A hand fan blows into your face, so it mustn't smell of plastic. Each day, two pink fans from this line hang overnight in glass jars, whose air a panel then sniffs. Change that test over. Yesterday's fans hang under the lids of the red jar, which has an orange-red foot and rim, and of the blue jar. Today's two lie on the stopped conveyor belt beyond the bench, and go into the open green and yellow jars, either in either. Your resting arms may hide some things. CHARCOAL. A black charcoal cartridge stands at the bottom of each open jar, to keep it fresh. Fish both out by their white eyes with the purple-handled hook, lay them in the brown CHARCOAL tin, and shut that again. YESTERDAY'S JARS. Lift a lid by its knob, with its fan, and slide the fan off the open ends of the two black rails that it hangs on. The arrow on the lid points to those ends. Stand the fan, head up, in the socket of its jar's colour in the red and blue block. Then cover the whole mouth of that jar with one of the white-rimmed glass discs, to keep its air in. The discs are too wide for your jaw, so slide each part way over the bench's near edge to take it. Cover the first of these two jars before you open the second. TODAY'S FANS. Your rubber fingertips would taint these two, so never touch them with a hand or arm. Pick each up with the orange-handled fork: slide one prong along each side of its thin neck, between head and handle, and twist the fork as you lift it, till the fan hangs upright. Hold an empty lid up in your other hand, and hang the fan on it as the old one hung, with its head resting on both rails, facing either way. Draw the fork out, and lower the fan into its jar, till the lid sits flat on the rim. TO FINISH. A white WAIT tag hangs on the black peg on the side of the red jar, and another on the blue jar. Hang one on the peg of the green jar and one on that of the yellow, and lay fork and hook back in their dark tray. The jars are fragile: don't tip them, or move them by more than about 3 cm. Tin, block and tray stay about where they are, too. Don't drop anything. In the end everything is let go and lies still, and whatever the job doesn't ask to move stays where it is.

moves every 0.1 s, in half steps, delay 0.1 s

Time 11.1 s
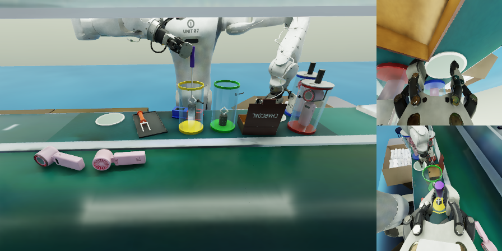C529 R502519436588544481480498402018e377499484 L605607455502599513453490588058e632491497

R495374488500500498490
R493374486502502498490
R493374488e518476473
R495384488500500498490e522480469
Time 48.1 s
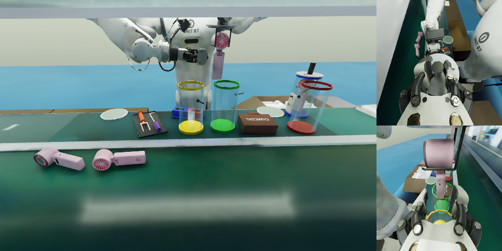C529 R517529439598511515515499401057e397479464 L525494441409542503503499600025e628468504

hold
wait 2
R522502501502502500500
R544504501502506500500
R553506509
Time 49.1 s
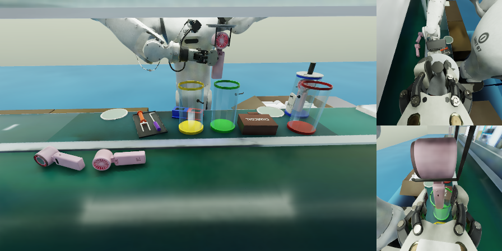C529 R528530440599511512512500401057e404479458 L525493441409542503503499600025e628468504

R504500502500500500460
R500500502500500500460
R500500504500498500471
R500500504500498500471
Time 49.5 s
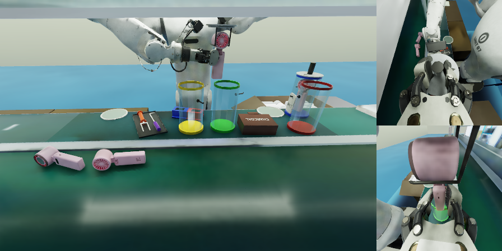C529 R529530439599511512512500401029e404481458 L525493441409542503503499600025e628468504

R500500502500500500471
hold
hold
hold
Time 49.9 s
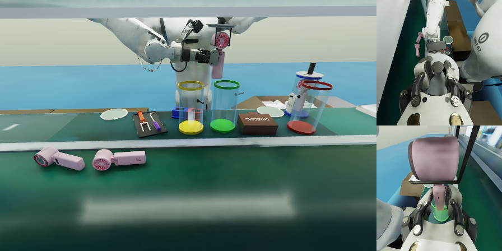C529 R529530439599511512512500401029e404480458 L525493441409542503503499600025e628468504

hold
R498492506
R499484510
R496486530
R495492546
R494496560
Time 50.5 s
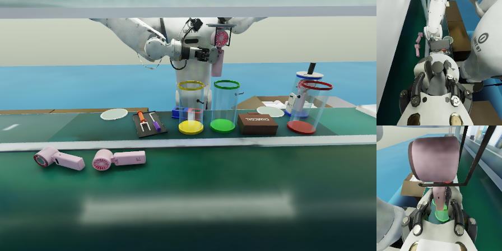C529 R528528447599511512512500401029e401480460 L525493441409541503503499600025e628468504

R493496556e473512516
R494496540e477514511
R496494530
R496496528
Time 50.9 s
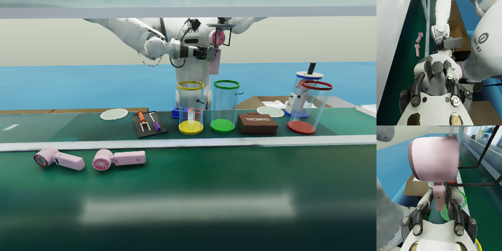C529 R527528455599511512512500401029e398481462 L525493441409541503503499600025e628468504

R496498526
R499498514
R499498510
R499498510
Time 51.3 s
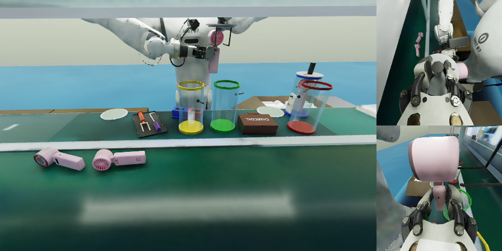C529 R527528458599511512512500401029e397481463 L525493441409542503503499600025e628468504

R499498512
R499498510
R498498506
R498498504e492510504
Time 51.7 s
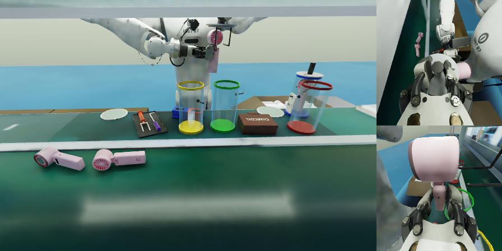C529 R527528461599511512512500401029e396481464 L525493441409542503503499600025e628468504

R498498506e492510504
R498496508
R500498506
hold
